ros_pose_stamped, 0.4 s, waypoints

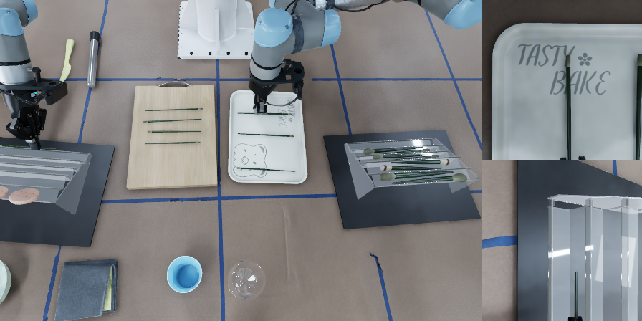R 452 -488 50, 58 -7 -81, 80 -9 59, 3. L 339 110 35, 0 0 -100, 100 -4 0, 14. Camera 847 -13 808, -40 8 -91, 6 100 6
right_pose: {position: {x: 0.4516, y: -0.4882, z: 0.0500}, orientation: {x: 0.709, y: 0.634, z: 0.206, w: 0.231}}
right_gripper: {position: 0.0035}
left_pose: {position: {x: 0.3387, y: 0.1103, z: 0.0349}, orientation: {x: 0.721, y: 0.693, z: 0.000, w: 0.003}}
left_gripper: {position: 0.0144}

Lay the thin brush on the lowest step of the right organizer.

right_pose: {position: {x: 0.4569, y: -0.4876, z: 0.0349}, orientation: {x: 0.709, y: 0.634, z: 0.207, w: 0.230}}
right_gripper: {position: 0.0000}
left_pose: {position: {x: 0.3374, y: 0.1115, z: 0.0172}, orientation: {x: 0.721, y: 0.693, z: -0.002, w: 0.003}}
left_gripper: {position: 0.0142}
